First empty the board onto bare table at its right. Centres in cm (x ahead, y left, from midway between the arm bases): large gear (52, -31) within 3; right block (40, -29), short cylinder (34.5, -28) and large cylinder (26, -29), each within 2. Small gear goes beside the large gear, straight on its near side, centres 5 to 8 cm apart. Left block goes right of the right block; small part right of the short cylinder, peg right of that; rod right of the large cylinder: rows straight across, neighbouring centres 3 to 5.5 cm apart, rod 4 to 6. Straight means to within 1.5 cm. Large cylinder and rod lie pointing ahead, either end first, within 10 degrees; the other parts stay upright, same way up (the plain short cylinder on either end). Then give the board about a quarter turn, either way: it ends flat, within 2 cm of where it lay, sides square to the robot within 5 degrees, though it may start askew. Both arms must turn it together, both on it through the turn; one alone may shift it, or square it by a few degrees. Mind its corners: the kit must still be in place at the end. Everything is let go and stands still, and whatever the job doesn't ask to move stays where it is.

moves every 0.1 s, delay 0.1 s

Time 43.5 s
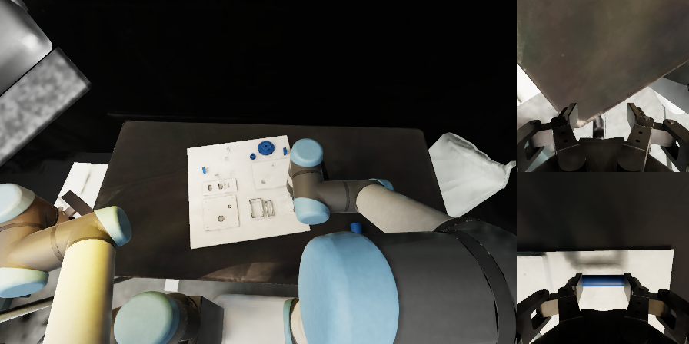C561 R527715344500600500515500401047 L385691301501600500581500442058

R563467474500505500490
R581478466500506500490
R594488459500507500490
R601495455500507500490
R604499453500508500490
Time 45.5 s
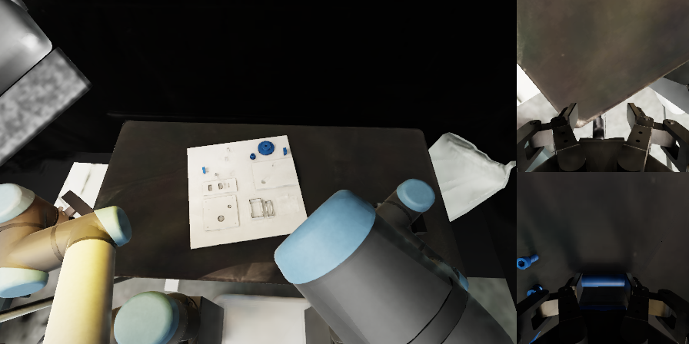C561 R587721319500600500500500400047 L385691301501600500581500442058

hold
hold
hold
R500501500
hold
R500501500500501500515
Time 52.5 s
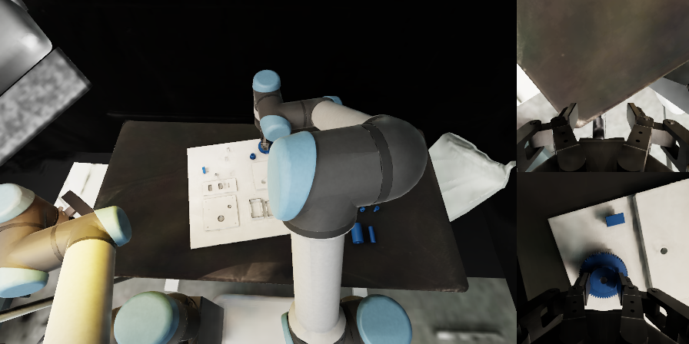C561 R504712401500600500491500400031 L385691301501600500581500442058

R572468486500498500490
R592479482500497500490
R606488478500496500490
R615494476500496500490
R619497475500496500490
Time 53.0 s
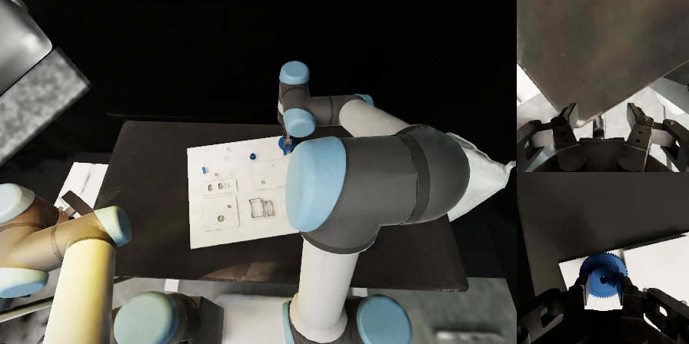C561 R525704397500600500493500400031 L385691301501600500581500442058

R621499474500496500490
R620505474500496500490
R618510474500496500490
R603519477
R588527480
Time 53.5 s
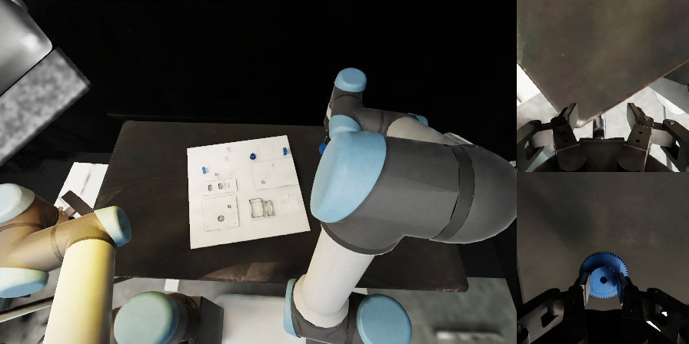C561 R560704390500600500498500400031 L385691301501600500581500442058

R562532485
R541536489
R524532493
R513527496
R507519497
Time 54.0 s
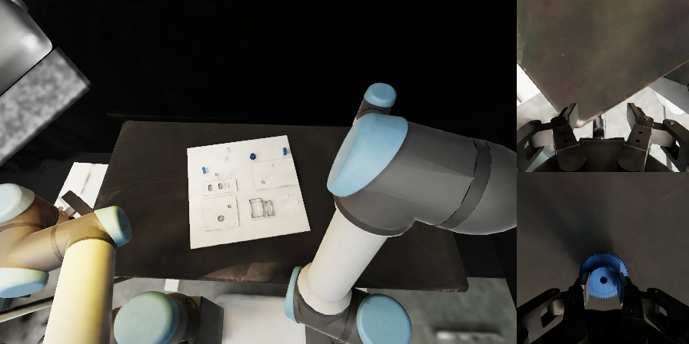C561 R578713387500600500499500400031 L385691301501600500581500442058

R504512498
R503507498
R502504498
R502503498
R502502499
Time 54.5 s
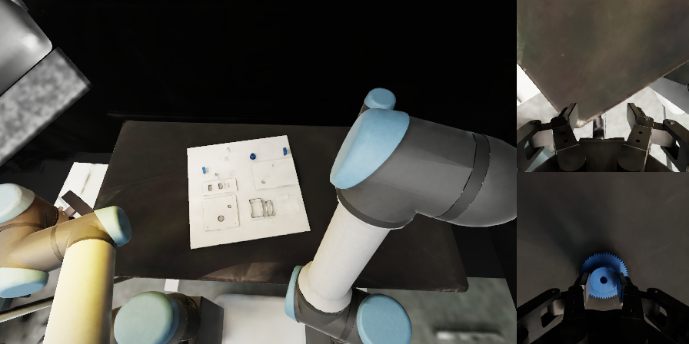C561 R579717386500600500499500400031 L385691301501600500581500442058

hold
hold
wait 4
R499500500
hold
R499500500500499500514
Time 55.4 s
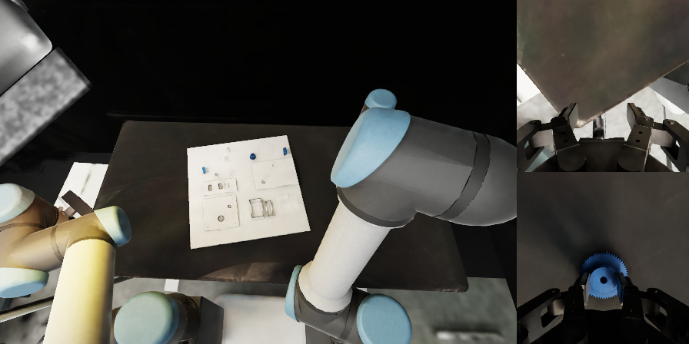C561 R580717386500600500499500400031 L385691301501600500581500442058

R499501500500499500513
R499500500500499500513
R499499500500500500513
R499493500500500500513
R499487500
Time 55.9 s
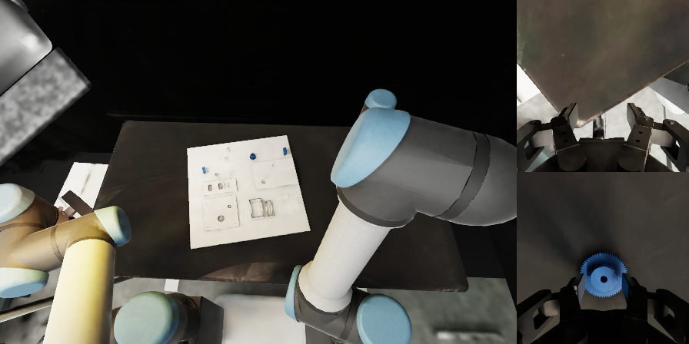C561 R580717386500600500499500400044 L385691301501600500581500442058

R493475501500501500500
R486465502500503500500
R464463504500507500500
R444465505500511500500
R420474507501516500500
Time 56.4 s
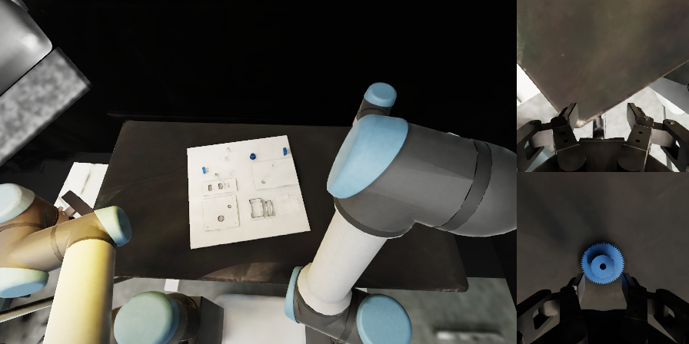C561 R576711386500600499497499400044 L385691301501600500581500442058

R403482508501520500500
R391489509501522500500
R385493509501523500500
R382496509500524500500
R380497508500524500500
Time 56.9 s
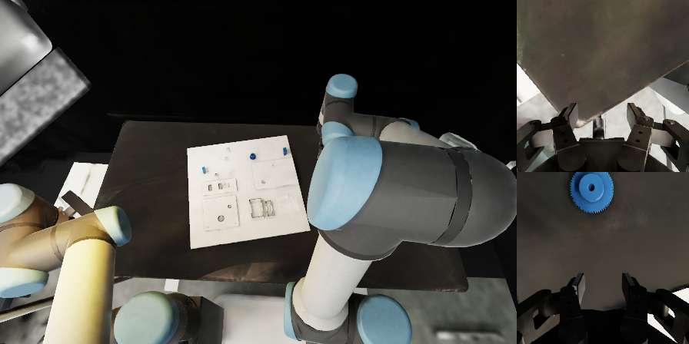C561 R548706388500600500478500403044 L385691301501600500581500442058

R379498508500524500500
R379499508500524500500
R384502507500523500500
R389505507500522500500
R409509506500518500500
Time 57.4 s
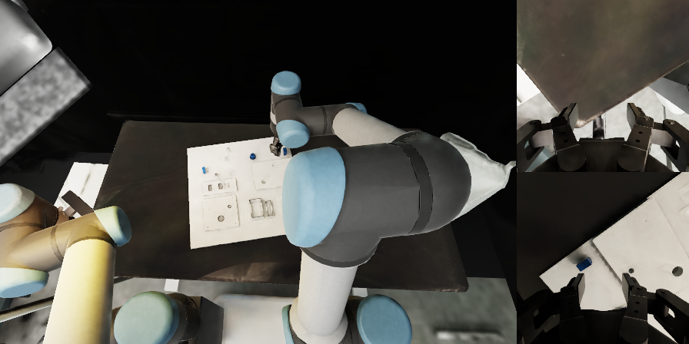C561 R512706391500600500454500411044 L385691301501600500581500442058

R428513504500514500500
R453513503500509500500
R471512502500506500500
R484508502500503500500
R492505501
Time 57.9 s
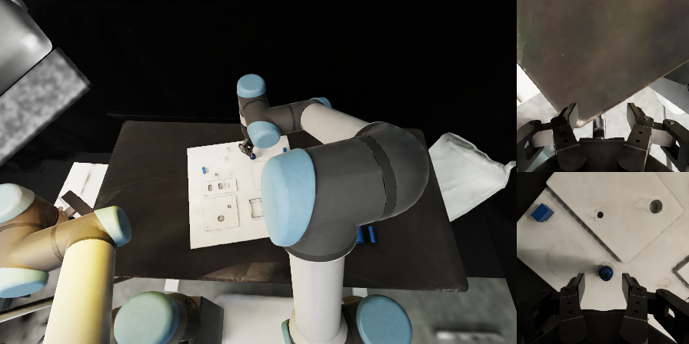C561 R492709391500600500443500418044 L385691301501600500581500442058

R496502501
R498501501
R498500502
R499500502
R499500502
R499499501
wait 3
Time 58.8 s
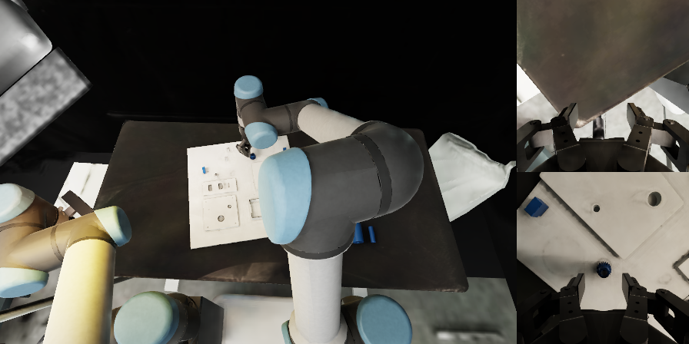C561 R491710392500600500442500419044 L385691301501600500581500442058

hold
R500504500
R500509499
R500515499
R500521498
R500524498
R501524497
R501521497
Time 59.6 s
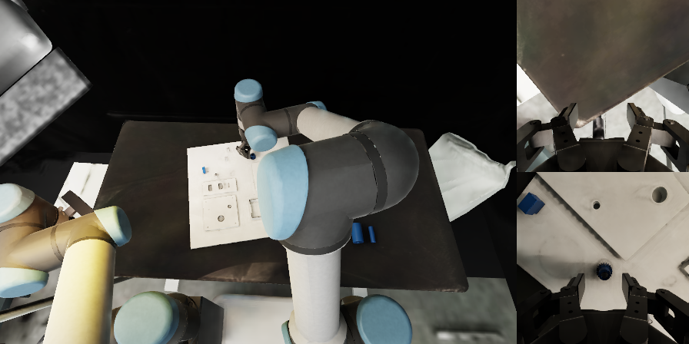C561 R491714392499600500442500419044 L385691301501600500581500442058

R501517497
R501511497500500499460
R501506498500500499460
R501504498500500499460
R501502498
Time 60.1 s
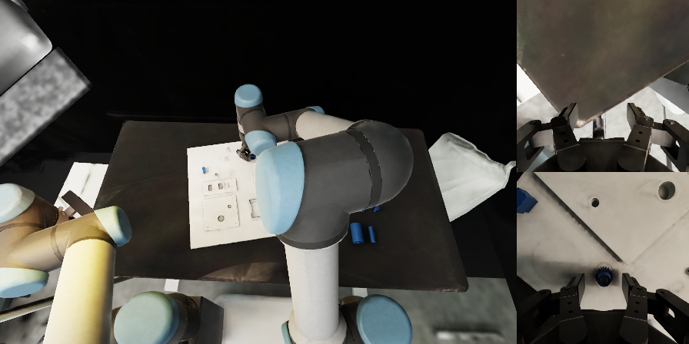C561 R490718392500600501442500419039 L385691301501600500581500442058

R501502498499500500466
R501502498499500500479
R501502497499500500481
R502502498499500500481
R502502498499500500481
R502502498
R502496498
R502490498
R506477497
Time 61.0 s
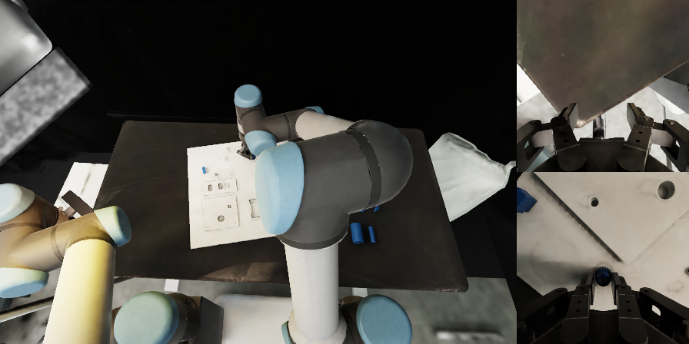C561 R490718392500600500442500419019 L385691301501600500581500442058

R509464497500499500490
R528460493500495500490
R546459489500491500490
R571469482500486500490
R590480476500483500490
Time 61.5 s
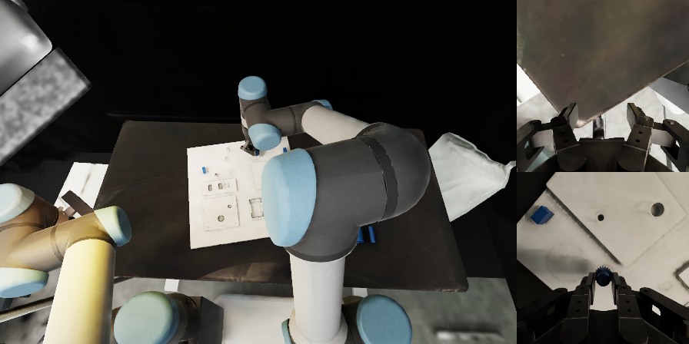C561 R495709391500600500445500417019 L385691301501600500581500442058

R604489472500480500490
R612495469500478500490
R616498468500477500490
R618499467500477500490
R618500466500477499490
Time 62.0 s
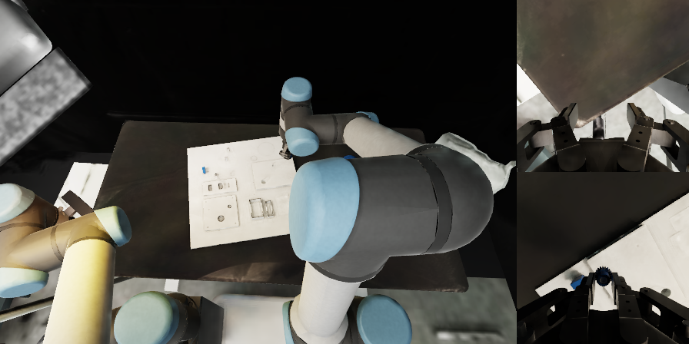C561 R526705383500600500463500407019 L385691301501600500581500442058

R619500466500477499490
R617506467500477500490
R615511467500477500490
R600521471500480500490
R586528474500483500490
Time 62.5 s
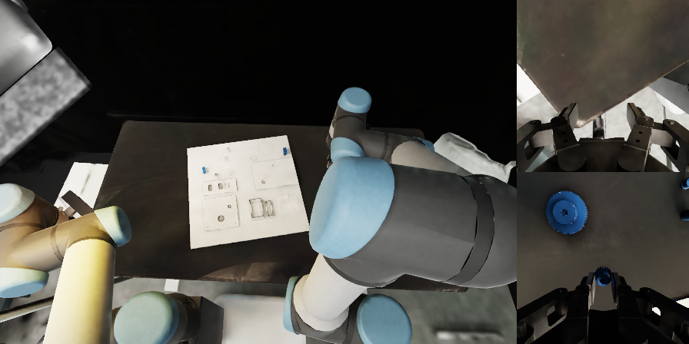C561 R561706375500600500487500401019 L385691301501600500581500442058

R560533481500488500490
R540536486499492500490
R523532491499496500490
R512528494
R506520495
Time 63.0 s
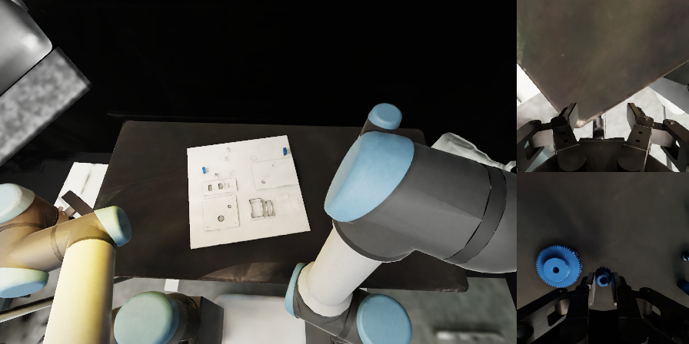C561 R578715370500600500499500400019 L385691301501600500581500442058

R504513496
R502508496
R502505497
R502503497
R502502497
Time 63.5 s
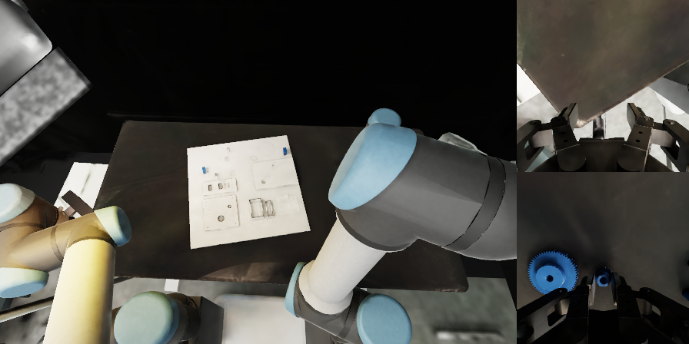C561 R579718370500600500499500400019 L385691301501600500581500442058

R502502497
R501501498
hold
hold
hold
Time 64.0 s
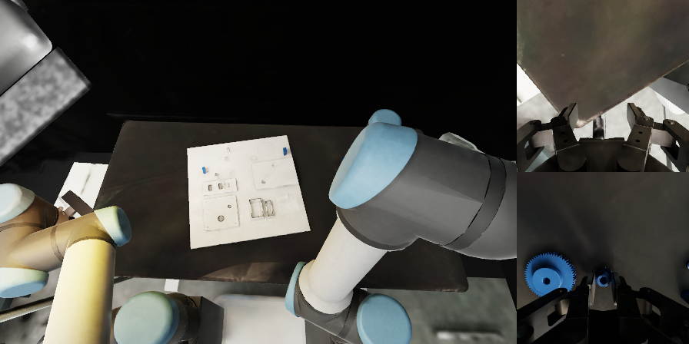C561 R580719369500600500499500400019 L385691301501600500581500442058

hold
R500500500500500500514
R500500500500500500514
R500499500500500500514
R500499500500500500514
R500493500500500500512
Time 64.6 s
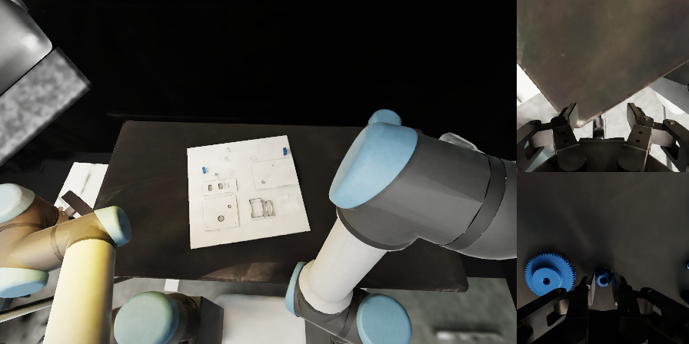C561 R580719369500600500499500400027 L385691301501600500581500442058

R500486500
R497474502
R494463504
R479461512501497500500
R464462519501495500500
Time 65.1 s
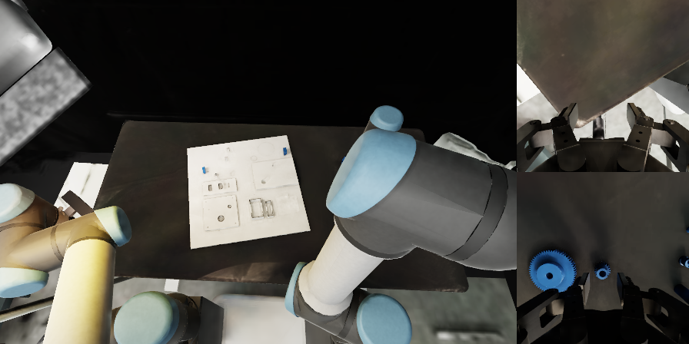C561 R579714369500600499499499400033 L385691301501600500581500442058

R442471529501493500500
R424480537501491500500
R411487542501490500500
R403493546501489500500
R398496547500488500500
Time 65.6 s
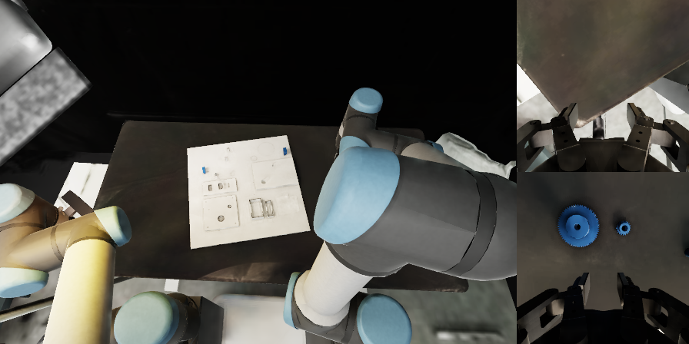C561 R562706377500600500507500400033 L385691301501600500581500442058

R396498548500488500500
R400500546500488500500
R405502543500489500500
R424506534500491500500
R441509526500493500500
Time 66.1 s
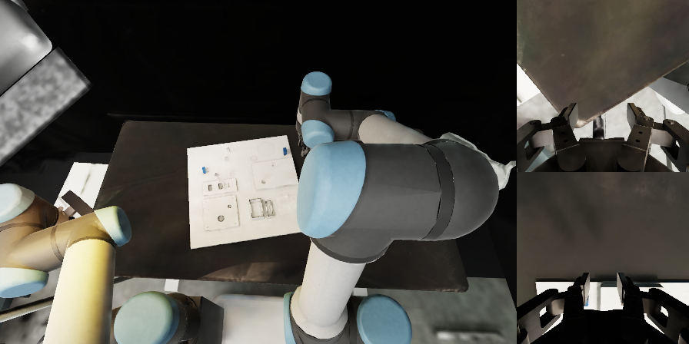C561 R533706391500600500519500402033 L385691301501600500581500442058

R461510517500496500500
R476509510
R486506506
R492504504
R495502503
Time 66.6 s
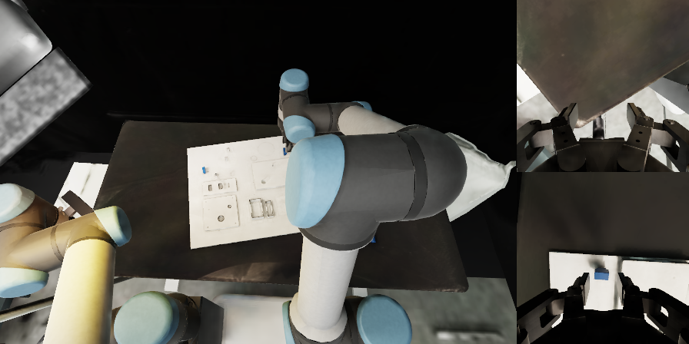C561 R522709396500600499523499403033 L385691301501600500581500442058

R497500502
R498500502
R498499502
R498499502
R498499501
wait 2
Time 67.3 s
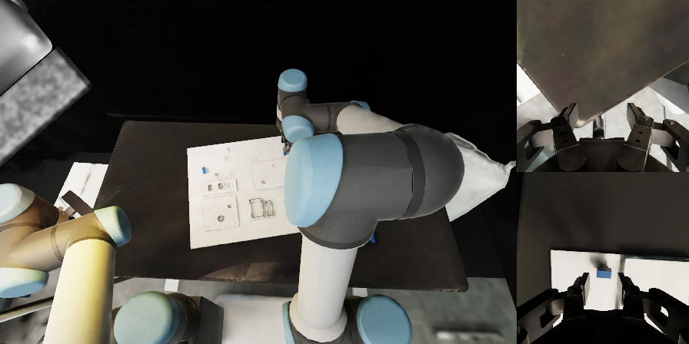C561 R521709396500600499523499403033 L385691301501600500581500442058

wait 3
R501503500500502500500
R501506500500504500500
R500512499500508500500
R500516498500512500500
R500520498500513500500
R500521497500512500500
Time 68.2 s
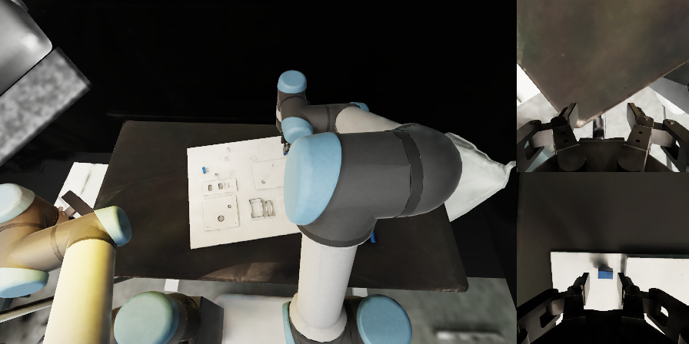C561 R520711396500600500518500402033 L385691301501600500581500442058

R500520498500509500500
R501519497500505500500
R501516498
R501513497
R501508498499501500467
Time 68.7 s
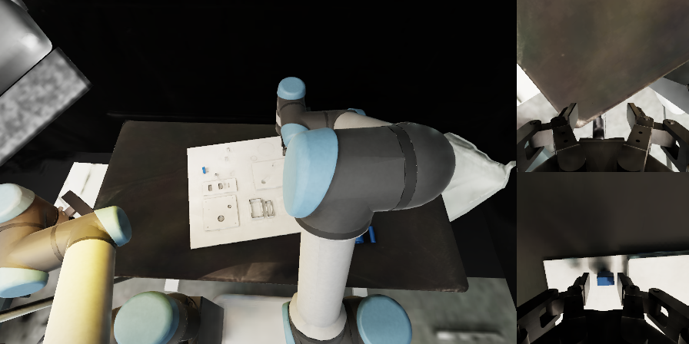C561 R520716396500600501509501400033 L385691301501600500581500442058

R501504498499501500467
R501502498499501500467
R501501498
R501501498499500500477
R501501498499500500481
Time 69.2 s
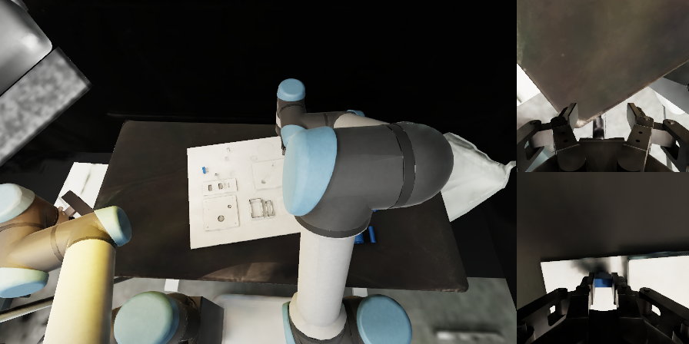C561 R520717396500600500508500400019 L385691301501600500581500442058

R501501498500500500481
R500501498500500500481
R500494499
R500488499
R503475497
R506463495
R519459485
R533458476500501500490
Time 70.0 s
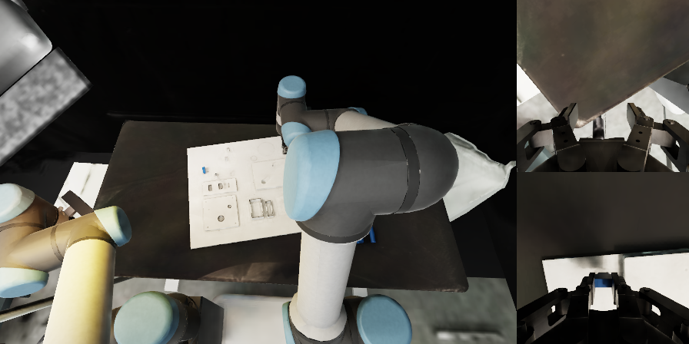C561 R521713395500600500508500400019 L385691301501600500581500442058

R551468463500502500490
R564479452500503500490
R574488444500504500490
R580494438500504500490
R583497436500504500490
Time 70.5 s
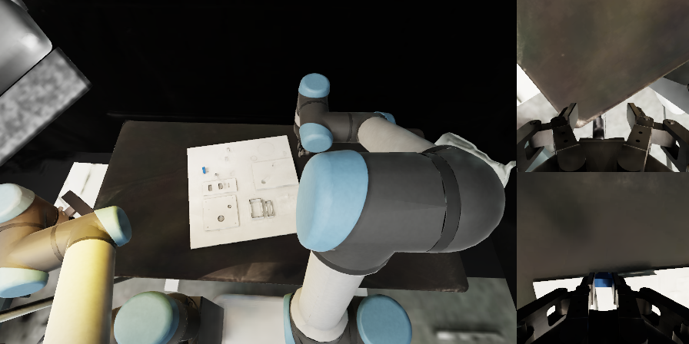C561 R536704384500600500506500400019 L385691301501600500581500442058

R584499435501504500490
R583506435501504500490
R582512436501504500490
R571522444501503500490
R561529452500503500490
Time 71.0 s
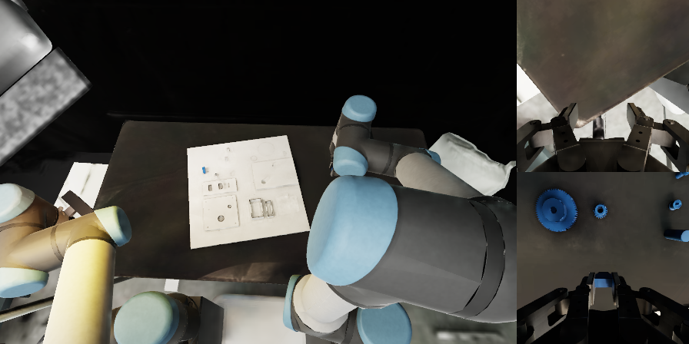C561 R561705366500600500502500400019 L385691301501600500581500442058

R543534466
R528536477
R516532486
R509527492
R504518495
